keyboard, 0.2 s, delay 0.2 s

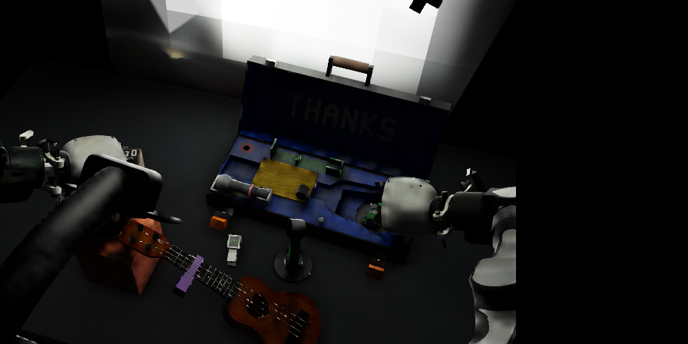R 272 917 647, 5 100 2, -92 3 39, 23, tips -48 -96 65, -48 -46 70, -30 -74 2, -42 -74 -12, -52 -71 -29. L -234 817 585, 7 99 -9, 85 -1 52, 61, tips 8 -113 80, 9 -26 82, 18 -73 14, 36 -72 6, 55 -70 -2. Camera 938, 0 77 64, 100 0 0

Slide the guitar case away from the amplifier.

R> d1 f1 z13 index 0 1 0 L> q1 z8
